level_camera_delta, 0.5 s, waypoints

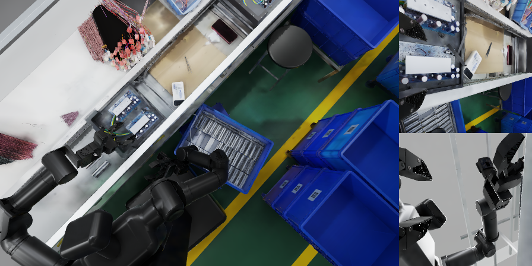R -246 970 -100, -56 -83 -5, -42 34 -84, 36. L -348 1000 107, 53 65 55, 72 0 -70, 48. Camera 1828, 0 100 9, 100 0 0

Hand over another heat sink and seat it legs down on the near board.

done
